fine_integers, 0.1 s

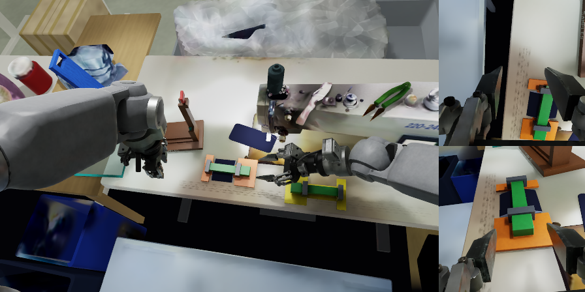R 478 35 62, 9 89 -46, 100 -10 0, 55. L 428 288 175, 1 14 -99, 100 -1 1, 44. Camera 154 -2 870, 44 18 -88, 8 -98 -16
47804,3506,6193,-16383,-14838,-9974,5459,42845,28772,17487,-21638,-21392,-1573,4424

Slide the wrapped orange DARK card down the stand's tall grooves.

48162,4674,6098,-16396,-14834,-9980,5344,42847,28776,17488,-21638,-21398,-1566,4530
